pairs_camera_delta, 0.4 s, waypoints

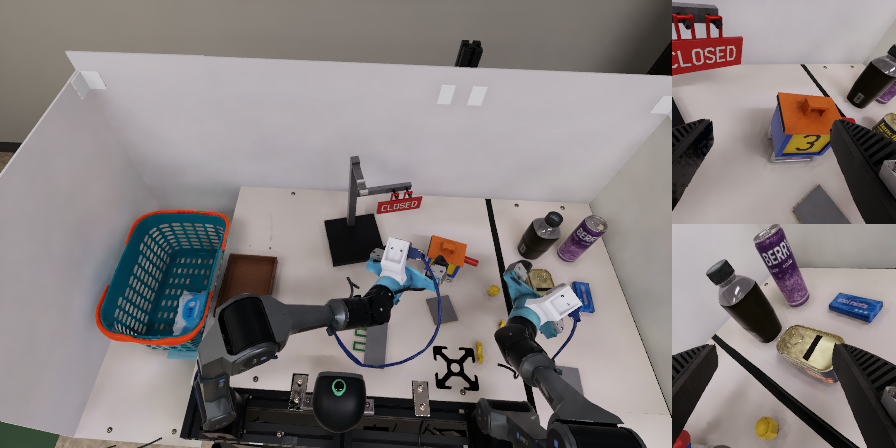R 474 144 906, 57 -37 73, 57 82 -4, 95. L 192 74 933, 53 -40 75, 85 24 -48, 97. Camera 952, 1 -57 -82

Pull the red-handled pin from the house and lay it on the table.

R: position x=+0 y=+0 z=+0 rotation rx=+0.0 ry=+0.1 rz=-0.1 grip=+1 | L: position x=+51 y=+72 z=+23 rotation rx=+9.1 ry=-12.6 rz=-1.6
